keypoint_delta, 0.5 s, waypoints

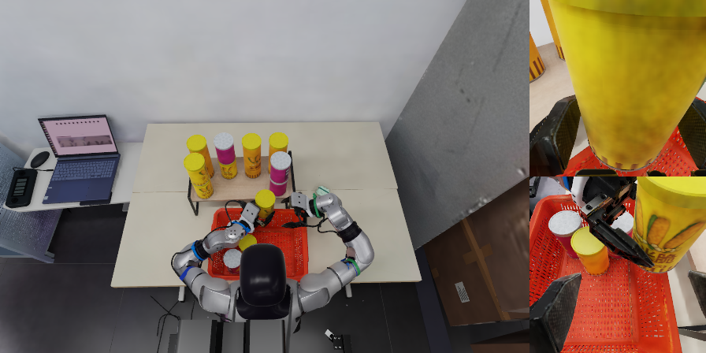R 74 945 404, -82 57 2, 2 -1 100, 80. L 9 978 444, 63 23 74, 76 1 -65, 67. Camera 1174, 1 86 51, 100 -1 0

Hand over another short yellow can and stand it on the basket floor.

R516480514498501499502501508 L513502493498500495525502485
